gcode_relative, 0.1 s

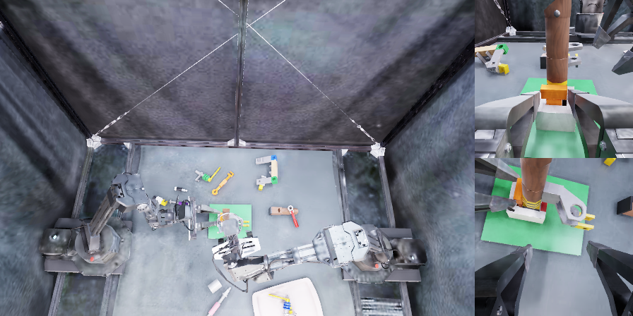R 41 -7 87, 65 -1 -76, 20 -96 19, 59. L 108 64 58, 10 -99 -10, -100 -10 -1, 29. Camera -214 17 1256, 43 -1 -90, 2 -100 3

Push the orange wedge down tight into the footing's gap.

T2 G91 G1 X0.4 Y-0.6 Z1.1 A0.0 B0.0 C0.0 S43.1
